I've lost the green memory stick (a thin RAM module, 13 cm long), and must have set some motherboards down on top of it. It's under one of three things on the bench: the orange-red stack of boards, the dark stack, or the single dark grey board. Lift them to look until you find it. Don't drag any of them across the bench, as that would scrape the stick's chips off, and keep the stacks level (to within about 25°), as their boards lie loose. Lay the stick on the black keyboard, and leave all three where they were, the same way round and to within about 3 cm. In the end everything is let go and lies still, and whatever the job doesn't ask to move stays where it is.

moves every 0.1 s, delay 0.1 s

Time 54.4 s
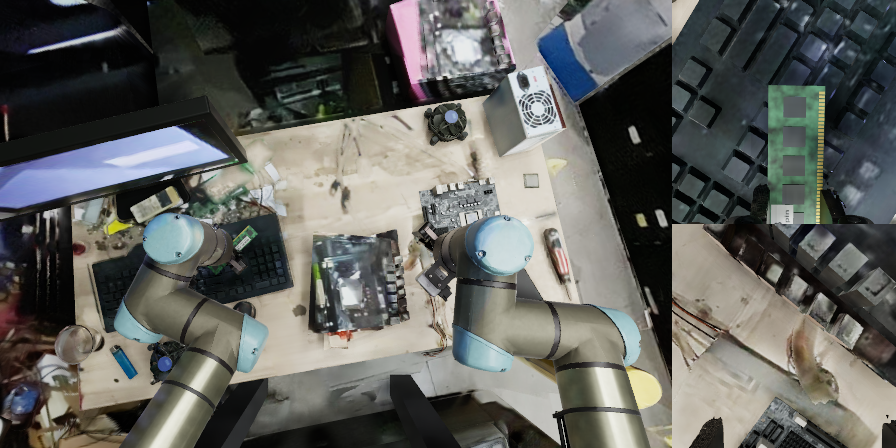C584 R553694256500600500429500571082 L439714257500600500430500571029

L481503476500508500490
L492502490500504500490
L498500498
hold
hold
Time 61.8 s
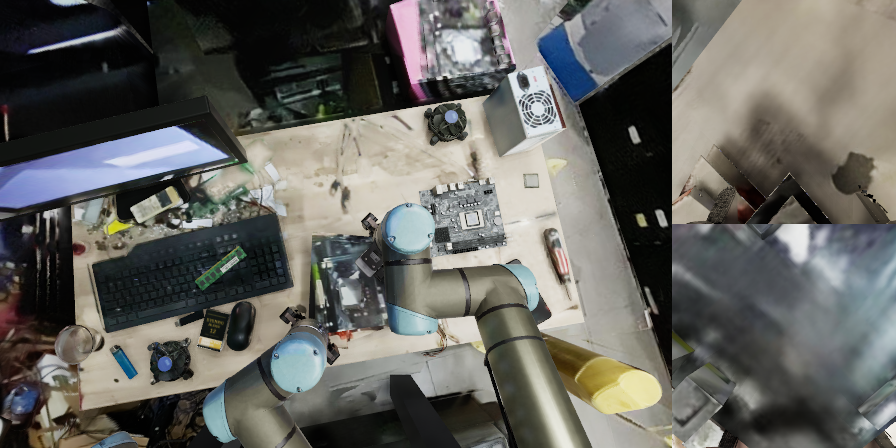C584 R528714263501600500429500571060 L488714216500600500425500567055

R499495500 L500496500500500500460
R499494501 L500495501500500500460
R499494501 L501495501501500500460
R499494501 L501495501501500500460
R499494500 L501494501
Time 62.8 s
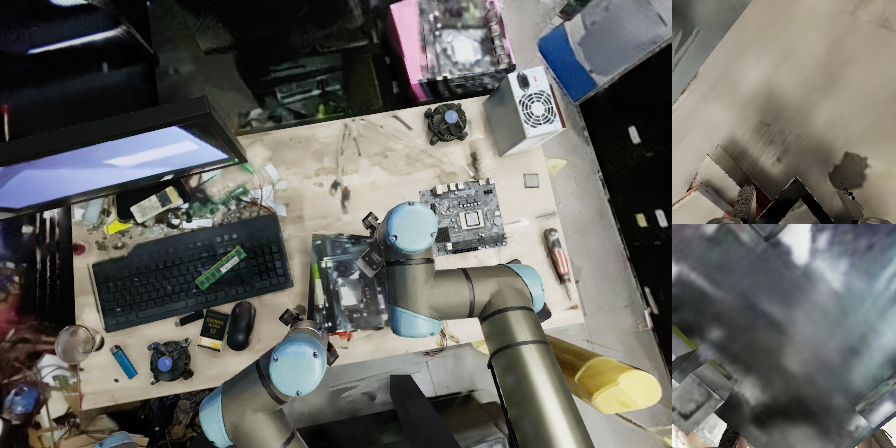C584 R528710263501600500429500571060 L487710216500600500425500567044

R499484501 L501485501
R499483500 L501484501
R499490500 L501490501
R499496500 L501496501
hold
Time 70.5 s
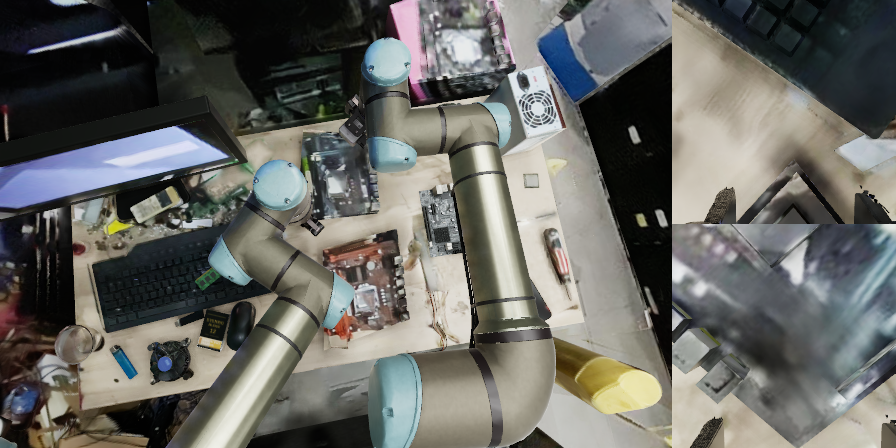C584 R520712326500600499429500571082 L480712279500600500425500567064

R500488501 L500488501
R500494501 L500494500
L500499500
hold
hold
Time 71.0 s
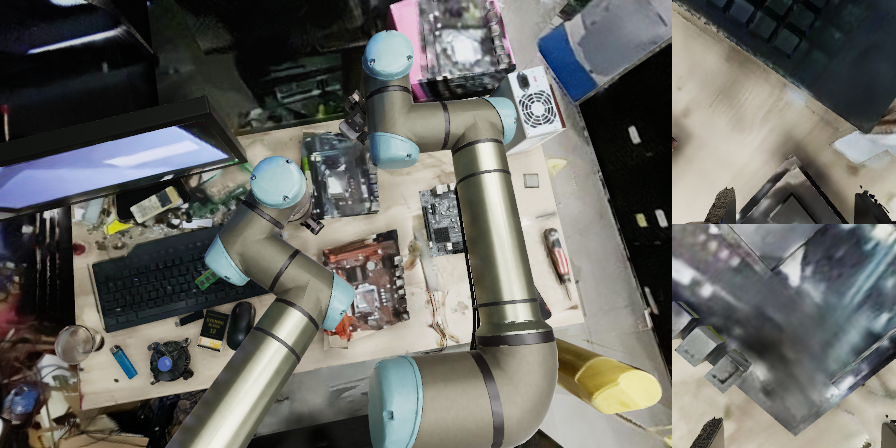C584 R520709327500600500429500571082 L480708279500600500425500567064

hold
hold
hold
hold
hold
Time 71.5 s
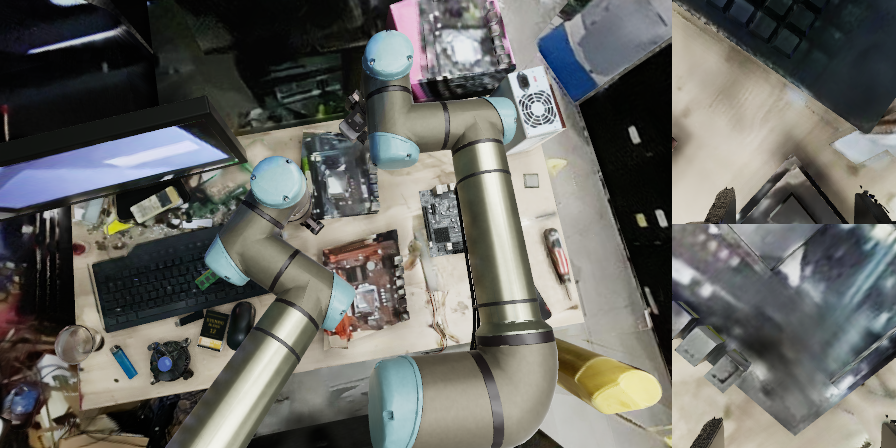C584 R520709327500600500429500571082 L480708279500600500425500567064

hold
hold
hold
hold
hold
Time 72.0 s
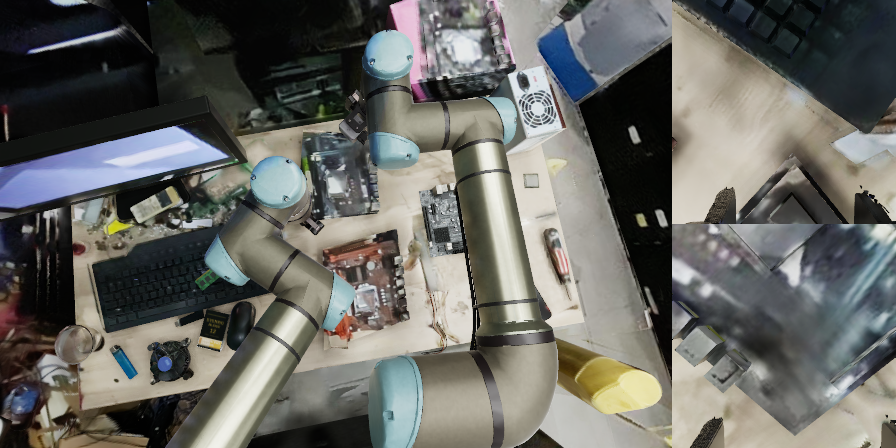C584 R520709327500600500429500571082 L480708279500600500425500567064

done
